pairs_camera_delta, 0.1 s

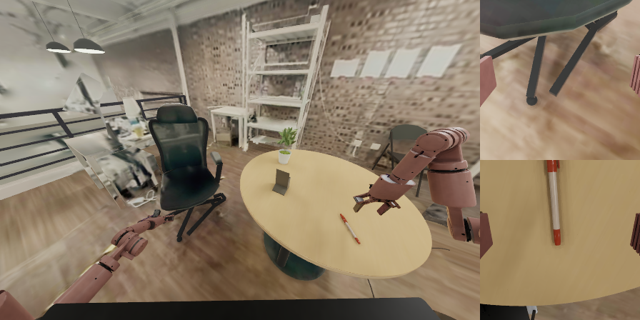R 525 216 557, 2 80 60, 99 7 -13, 81. L -450 340 824, -2 16 99, 100 1 2, 81. Base. Camera 611, 0 -86 -52

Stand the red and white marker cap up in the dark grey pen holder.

R: position x=+0 y=+0 z=+0 rotation rx=+0.0 ry=+0.1 rz=+0.0 | L: position x=+0 y=+0 z=+0 | base forward=+10 left=-3 turn_left=+0.8
